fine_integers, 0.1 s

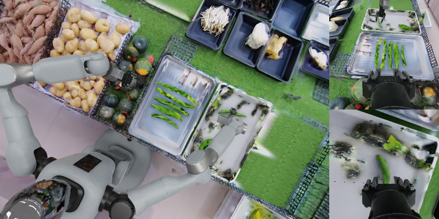R 645 -585 -13, 38 -7 -92, 91 19 37, 50. L 516 -4 227, 10 -56 -83, -99 -5 -9, 39. Camera 392 -215 1354, 6 2 -100, 44 -90 0
64536,-58532,-1274,17814,21314,2756,5009,51641,-388,22742,19438,-18924,6849,3907

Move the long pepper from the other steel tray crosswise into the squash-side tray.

64563,-58640,-1267,17774,21286,2684,1034,51653,-389,22756,19445,-18932,6851,3914
